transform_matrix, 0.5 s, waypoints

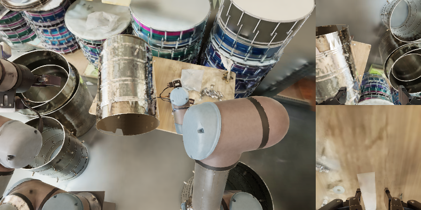R 550 -148 29, 47 -16 -87, 32 95 0, 40. L 373 360 433, 49 -1 -87, 1 100 -1, 87. Camera 4 -4 954, 48 -1 -88, -1 -100 1
right matrix: -0.821 0.320 0.473 0.550 0.276 0.947 -0.162 -0.148 -0.500 -0.003 -0.866 0.029; gripper: 0.040
left matrix: -0.872 0.007 0.490 0.373 0.004 1.000 -0.008 0.360 -0.490 -0.006 -0.872 0.433; gripper: 0.087

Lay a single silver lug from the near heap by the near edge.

right matrix: -0.839 0.408 0.359 0.496 0.382 0.913 -0.145 -0.175 -0.387 0.016 -0.922 0.071
left gripper: 0.088
